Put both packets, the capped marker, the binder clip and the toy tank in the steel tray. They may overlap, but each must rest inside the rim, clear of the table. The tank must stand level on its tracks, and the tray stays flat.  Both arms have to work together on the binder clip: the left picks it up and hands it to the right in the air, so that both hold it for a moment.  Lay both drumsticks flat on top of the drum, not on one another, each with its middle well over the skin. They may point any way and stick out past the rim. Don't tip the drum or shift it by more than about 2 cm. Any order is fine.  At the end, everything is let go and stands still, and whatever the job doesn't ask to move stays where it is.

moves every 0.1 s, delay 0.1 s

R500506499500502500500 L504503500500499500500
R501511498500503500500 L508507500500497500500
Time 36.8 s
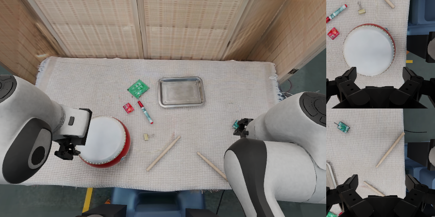C568 R562647274500600499491499400085e553561157 L433646281500600500495500400085e429561163

R502526495500507500500 L518516500500494500500
R503540492500511500500 L529525500500491500500
R503540491500511500500 L529526499499492500500
R503546489499512500500 L533532498499491499500
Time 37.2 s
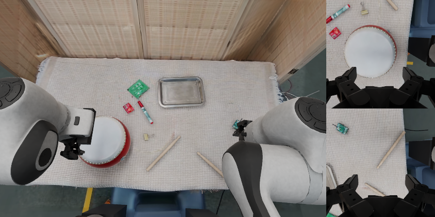C568 R562653273500600500485500401085e552561157 L437649282499600501501501400085e429561164

R503548489499513500500 L535534499498490499500
R503552490499514500500 L539538499498488499500
R502543492499511500500 L531532499498491499500
R501545491499512501500 L532533499498491499500
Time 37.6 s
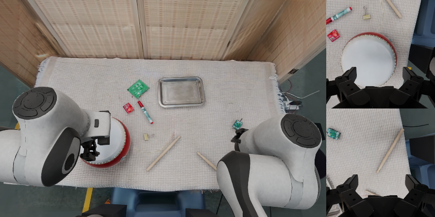C568 R564665271501600501474501403085e552560158 L446657281498600501511502401085e431560166

R501546491499513501500 L534533500498490499500
R501551491499515501500 L538536499498488499500
R501543491498512501500 L532531498498491499500
R501545491498512501500 L533533498498490499500
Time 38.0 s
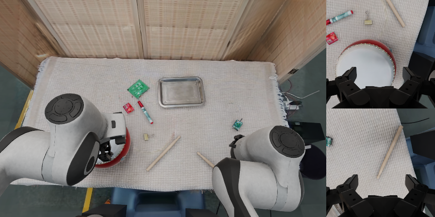C568 R565676269501600502464502407085e551559163 L455664282498600501520502402085e432558171

R501547491498513501500 L534534498498489498500
R501552491499515501500 L537537498498488498500
R500544491498512501500 L531532497498491499500
R500545490497512502500 L533534497498490499500
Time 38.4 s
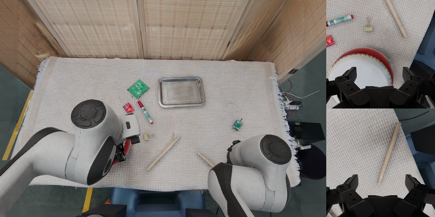C568 R565688267501600502454503411085e551556172 L463671282498600502529502404085e434556178

R500545490498513502500 L535535497498489498500
R501549491498514501500 L540538497498488498500
R500540491498511501500 L531531497498491498500
R500539490497511501500 L533533497497490498500
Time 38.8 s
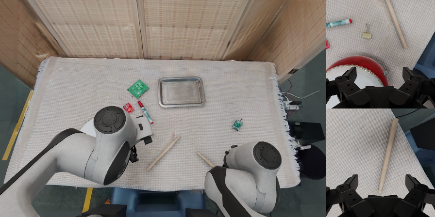C568 R566699265501600502445502416085e552554184 L472679282498600502538503408085e437555186

R500538492498511501500 L535534498497489498500
R500539492498512501500 L540537499497488498500
R500532492498509501500 L533530500497491499500
R499532491498508501500 L532532501497491499500
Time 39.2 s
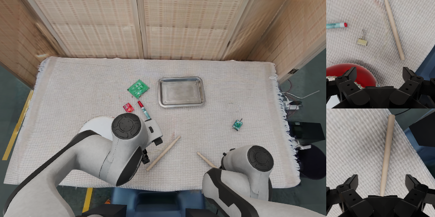C568 R566707264501600502438502421085e554554197 L481687281499600502547502412085e439554195

R499530492498508501500 L532535503498490500500
R499531493499508501500 L534539504498488500500
R499530493499506501500 L537544503497488499500
R499530493498504501500 L538547502497487498500
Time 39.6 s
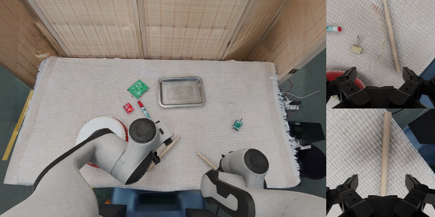C568 R567713263501600502434502425085e557555207 L489695281498600503556504417085e441555207

R498526494498503501500 L534543503497489498500
R499522496 L532544502496489498500
R499517498 L529542501496490498500
R498514500 L524536501497491499500
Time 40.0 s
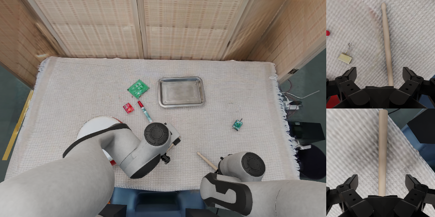C568 R567719261500600502432501426085e559557215 L497705281499600502565502424085e443559222

R497510501 L520534501498493499500
R496509501 L515531501498494500500
R496507501 L512527501499495500500
R496507501 L510523501499496500500
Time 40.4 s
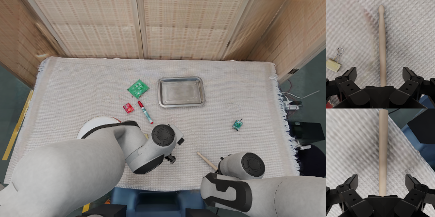C568 R567719261500600501432501427085e560558217 L501713281500600501570501428085e446563232

R497507501 L508521501
R497507501 L507519501
R497507500 L505518501
R497507500 L505518501
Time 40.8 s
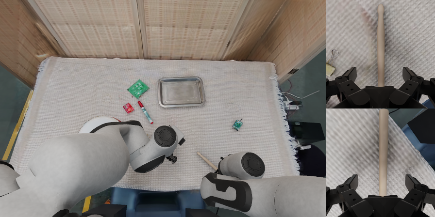C568 R567719262500600502432501427085e560558217 L502716281500600501571501430085e447565235

R497507500 L505516501
R496507500 L505516501
R497507500 L504516501
R497507500 L504514501
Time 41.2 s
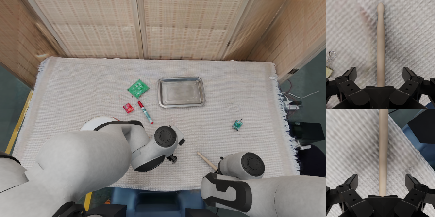C568 R567720261500600501432501427085e560558217 L502718281500600501571501430085e448566237

R497506500 L504512500
R497506501 L504510500
R497505501 L504509500
R498505501 L503509500
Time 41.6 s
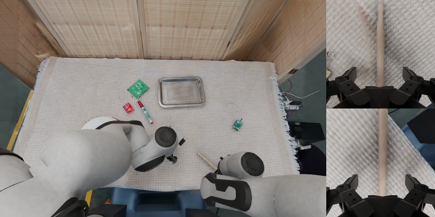C568 R567720261500600501432501427085e560558218 L503719281500600500571500430085e449567238

R498505500 L503509500
R498505500 L503508500
R498505500 L503507501
R498505500 L502506501
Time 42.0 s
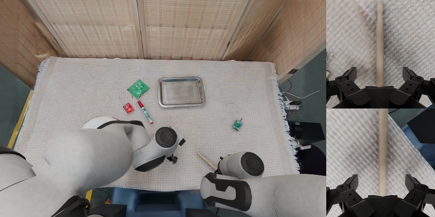C568 R567720262500600501432501427085e560558218 L503720281500600500571500430085e449567238

R498505500 L502506501
R498505500 L502506500
R498504501 L502506500
R499502501 L502506500
